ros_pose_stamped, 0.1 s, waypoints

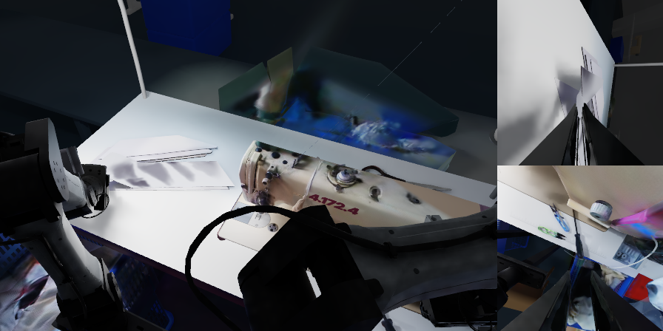R 185 -340 185, 18 9 -98, 42 -91 -1, 30. L 272 396 50, 70 41 -59, 58 16 80, 8. Camera -126 -177 701, 65 29 -71, 41 -91 0
right_pose: {position: {x: 0.1847, y: -0.3402, z: 0.1855}, orientation: {x: -0.971, y: -0.216, z: -0.098, w: 0.026}}
right_gripper: {position: 0.0298}
left_pose: {position: {x: 0.2720, y: 0.3962, z: 0.0504}, orientation: {x: 0.503, y: 0.736, z: 0.409, w: 0.195}}
left_gripper: {position: 0.0084}

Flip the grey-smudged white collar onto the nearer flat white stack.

right_pose: {position: {x: 0.1847, y: -0.3400, z: 0.1853}, orientation: {x: -0.971, y: -0.219, z: -0.097, w: 0.028}}
right_gripper: {position: 0.0301}
left_pose: {position: {x: 0.2638, y: 0.3938, z: 0.0312}, orientation: {x: 0.510, y: 0.759, z: 0.355, w: 0.192}}
left_gripper: {position: 0.0000}
